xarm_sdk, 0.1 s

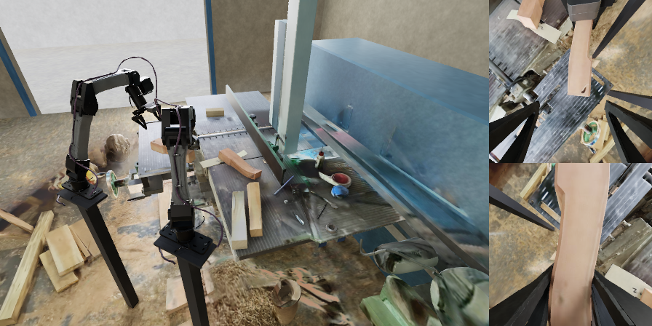R 344 5 118, -3 41 -91, 100 -7 -7, 44. L 388 194 211, 0 -47 -88, -100 6 -3, 90. Camera -468 -782 832, 72 38 -58, 47 -88 0
right.set_servo_cartesian([343.7, 4.6, 118.4, -175.8, -23.9, 84.4])
right.set_gripper_position(421)
left.set_servo_cartesian([388.3, 194.0, 210.6, -178.0, -28.0, -94.6])
left.set_gripper_position(850)

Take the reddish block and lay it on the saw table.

right.set_servo_cartesian([354.6, 13.6, 140.3, -179.2, -27.1, 85.4])
right.set_gripper_position(0)
left.set_servo_cartesian([381.0, 189.0, 212.1, -180.7, -30.0, -94.1])
